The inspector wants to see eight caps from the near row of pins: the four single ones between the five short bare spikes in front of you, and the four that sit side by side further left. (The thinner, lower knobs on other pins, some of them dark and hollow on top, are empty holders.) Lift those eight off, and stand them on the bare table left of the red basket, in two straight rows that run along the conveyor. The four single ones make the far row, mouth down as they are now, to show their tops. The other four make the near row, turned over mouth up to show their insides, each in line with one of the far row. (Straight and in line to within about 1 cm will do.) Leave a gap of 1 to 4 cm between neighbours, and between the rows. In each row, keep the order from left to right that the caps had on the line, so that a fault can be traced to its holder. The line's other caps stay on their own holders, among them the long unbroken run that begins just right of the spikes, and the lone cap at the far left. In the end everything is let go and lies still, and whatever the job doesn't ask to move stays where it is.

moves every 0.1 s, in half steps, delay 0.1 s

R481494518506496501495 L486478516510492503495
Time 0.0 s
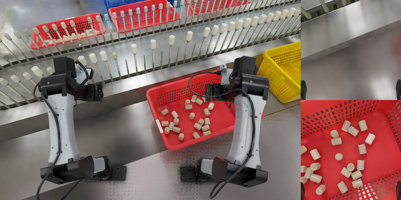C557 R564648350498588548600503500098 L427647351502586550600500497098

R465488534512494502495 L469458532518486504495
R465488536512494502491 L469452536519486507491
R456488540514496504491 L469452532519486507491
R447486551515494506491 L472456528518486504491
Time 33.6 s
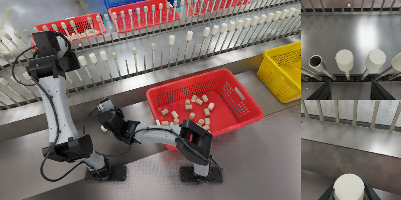C557 R436675349447535577582497558027 L407623378475560575595499532043

R506590485495502495500
R510592485495502493500
R510586487
R512598486
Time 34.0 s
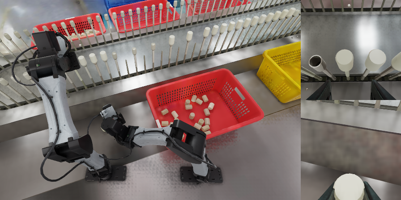C557 R436687348447535577582497557027 L407623378475560575595499532043

R514586484495502493500
R514586484495502493500
R512578486
R514588486
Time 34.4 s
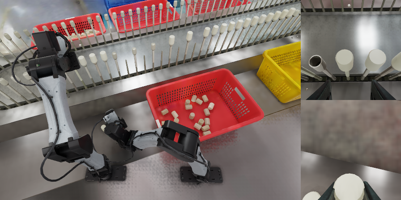C557 R436698347447536577582497557027 L407623378475560575595499532043

R518584484495502493500
R516570484495502493500
R514554486
R512548487
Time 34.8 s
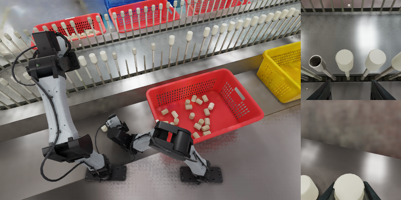C557 R437709347448538577582495557027 L407623378475560575595499532043

R516548488
R516542488
R514532488
R508522489
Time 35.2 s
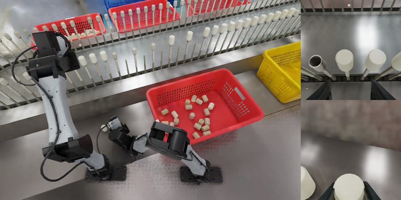C557 R438713346448538577582495557027 L407623378475560575595499532043

R501514492498502502500
R495510493499502504500
R490504497501502508500
R490500497501502508500
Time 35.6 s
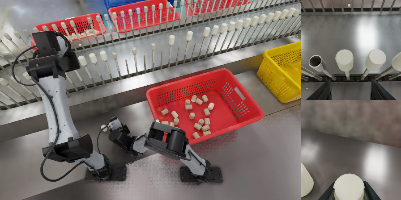C557 R438715346449538577582495557027 L407623378475560575595499532043

R491496495499502506500
R493496495
R495496493
R497500494
